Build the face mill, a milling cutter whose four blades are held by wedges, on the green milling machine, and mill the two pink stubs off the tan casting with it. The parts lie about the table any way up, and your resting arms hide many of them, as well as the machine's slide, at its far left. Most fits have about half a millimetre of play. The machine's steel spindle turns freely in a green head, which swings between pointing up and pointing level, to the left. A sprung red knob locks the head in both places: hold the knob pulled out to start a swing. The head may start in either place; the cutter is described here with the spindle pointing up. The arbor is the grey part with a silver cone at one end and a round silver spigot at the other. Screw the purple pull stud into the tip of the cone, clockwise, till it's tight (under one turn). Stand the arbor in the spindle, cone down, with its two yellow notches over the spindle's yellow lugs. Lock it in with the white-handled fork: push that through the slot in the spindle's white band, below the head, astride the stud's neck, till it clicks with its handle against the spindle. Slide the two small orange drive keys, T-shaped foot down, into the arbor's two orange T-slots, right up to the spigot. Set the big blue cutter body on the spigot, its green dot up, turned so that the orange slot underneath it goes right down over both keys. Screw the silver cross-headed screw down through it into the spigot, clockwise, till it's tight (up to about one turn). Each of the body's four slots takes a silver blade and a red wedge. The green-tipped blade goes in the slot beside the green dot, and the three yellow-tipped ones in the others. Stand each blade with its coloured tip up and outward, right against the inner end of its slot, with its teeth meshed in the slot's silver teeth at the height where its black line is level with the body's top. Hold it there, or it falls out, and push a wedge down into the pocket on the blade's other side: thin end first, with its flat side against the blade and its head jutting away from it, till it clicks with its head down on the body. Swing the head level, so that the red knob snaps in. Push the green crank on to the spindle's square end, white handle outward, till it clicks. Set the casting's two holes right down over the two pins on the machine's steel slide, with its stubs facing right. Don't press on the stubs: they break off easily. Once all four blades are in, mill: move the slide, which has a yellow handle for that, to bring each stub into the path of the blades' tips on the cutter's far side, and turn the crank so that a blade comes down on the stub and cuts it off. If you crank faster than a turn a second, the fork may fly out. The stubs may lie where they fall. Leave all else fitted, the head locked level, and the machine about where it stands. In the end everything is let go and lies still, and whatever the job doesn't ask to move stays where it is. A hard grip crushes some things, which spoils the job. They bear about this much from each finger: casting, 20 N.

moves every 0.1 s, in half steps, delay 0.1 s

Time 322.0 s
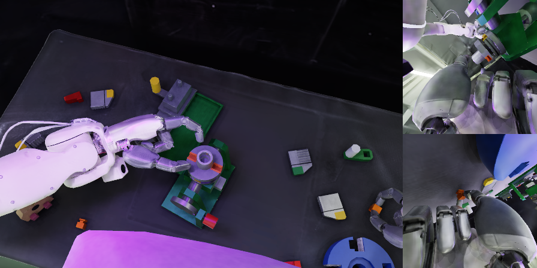C566 R600690288462586534433500426011e612604187 L495649307587527458543501590045e389612257

hold
R500502500500500500524
R500500500500500500524
R500500498500500500515
hold
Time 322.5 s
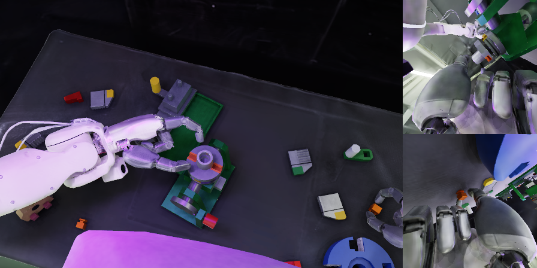C566 R600690288462586534433500426029e612604187 L495649307587527458543501590045e389612257

hold
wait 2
R514470489
R525440476
R521462485508496506500
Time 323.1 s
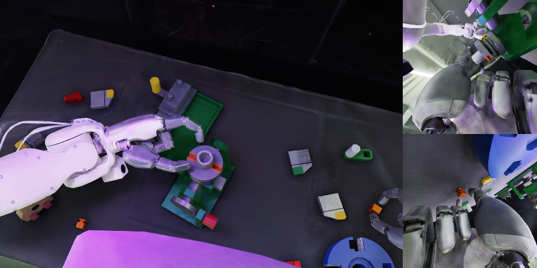C566 R602686286462586534433500426030e612601185 L495649307587527458543501590045e389612257

R510494498511490514500
R504506499512488516500
R502504500508494510500
R502504502508494510500
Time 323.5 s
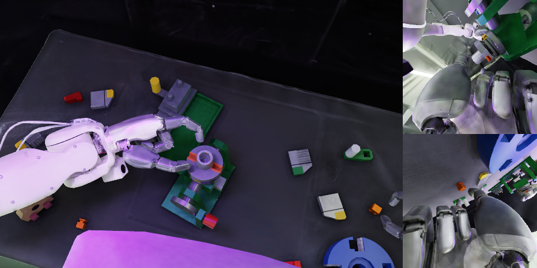C566 R605683285453579538438500422030e613600184 L495649307587527458543501590045e389612257

R502504502512490516500
R502506502514490515500
R500504502508494510500
hold
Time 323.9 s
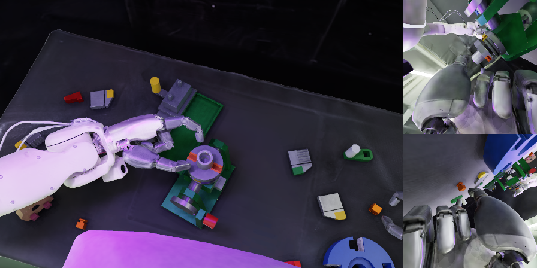C566 R605684285443571541443501418030e612603186 L495649307587527458543501590045e389612257

hold
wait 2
R494504501500502500500
R491508504
R491510506500504500500
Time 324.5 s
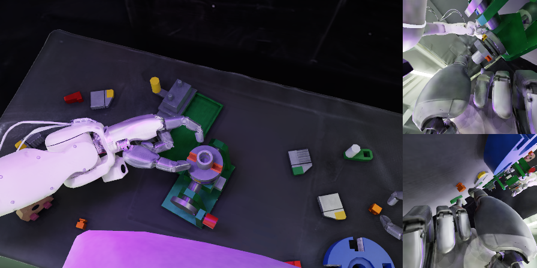C566 R604685285442570541442501418030e612604186 L495649307587527458543501590045e389612257

R493508506500506500500
R493508504
R495506503500504500500
R495506503
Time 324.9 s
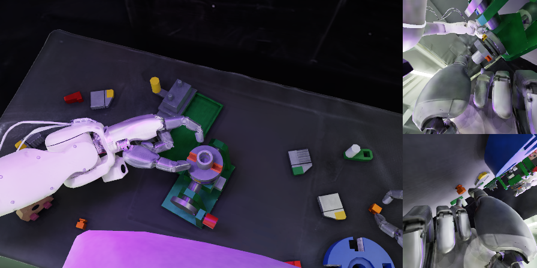C566 R603686286443570543440501420030e611606187 L495649307587527458543501590045e389612257

R497506503
R497506503
R497506503
R497506503
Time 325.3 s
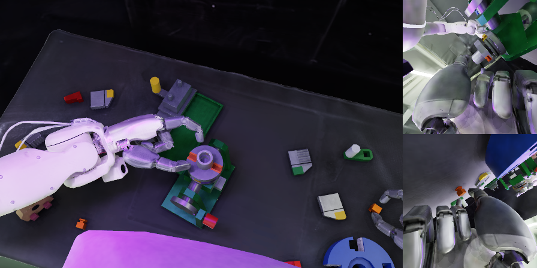C566 R602687287444570544439501421030e611606187 L495649307587527458543501590045e389612257

R497506503
R497504503
R497504503
R498504502
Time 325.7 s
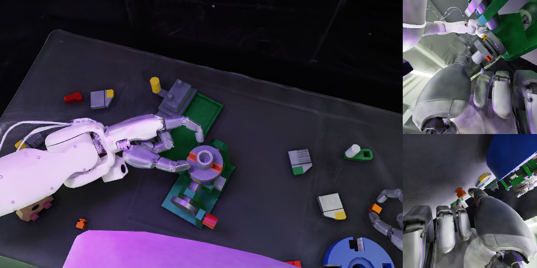C566 R601688287444570544439500421030e611607188 L495649307587527458543501590045e389612257

R498504502
R497504503
R497506505
R498504502
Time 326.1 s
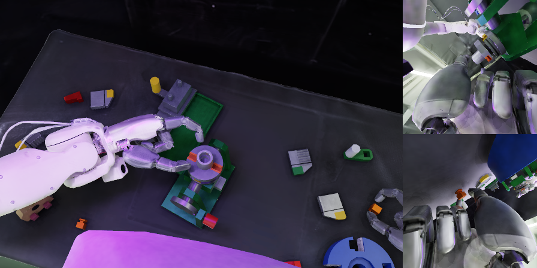C566 R600689288444570544439500421030e611608188 L495649307587527458543501590045e389612257

R498502500500500500469
R500500500500500500469
R500500500500500500491
R500500500500500500491
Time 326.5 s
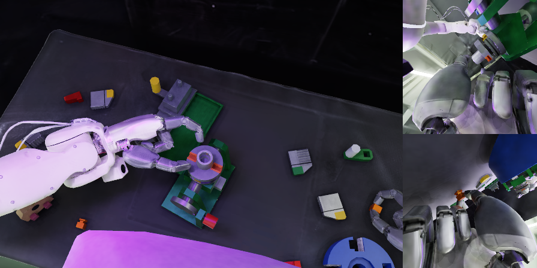C566 R600690288444570544439500421012e611608188 L495649307587527458543501590045e389612257

R500500500500500500491
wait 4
R486462501
R472424502
R476444503500498498491
R478478503
R476488503
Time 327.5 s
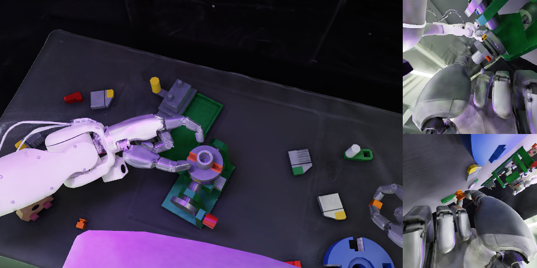C566 R595679289444571543440500420012e612602185 L495649307587527458543501590046e389612257

R476488503
R476488503502498500491
R478486503
R478486503
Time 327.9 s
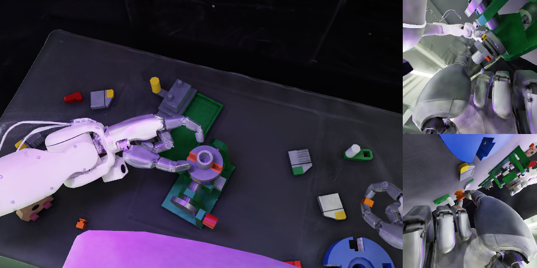C566 R589677289443570542441501420012e612601185 L495649307587527458543501590046e389612257

R484490503
R482492504
R478490503500498500491
R476490503
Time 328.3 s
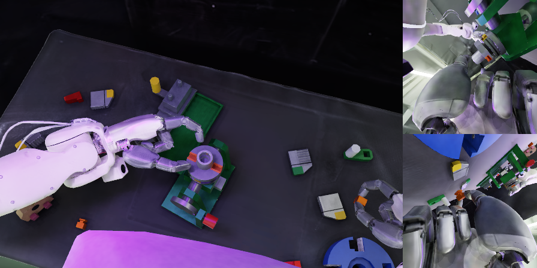C566 R585675290443570542441501419012e612601185 L495649307587527458543501590046e389612257

R474490504
R474490504
R476490503500498500491
R474490504
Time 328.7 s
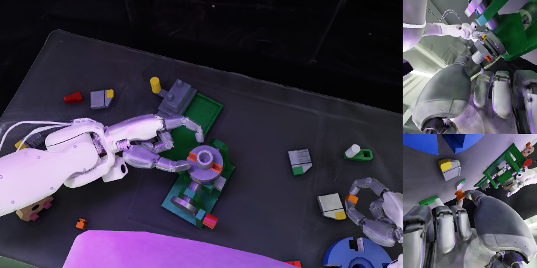C566 R579673290443570542442500419012e612600185 L495649307587527458543501590046e389612257

R480492502
R482492502
R478490503500498500491
R474490504
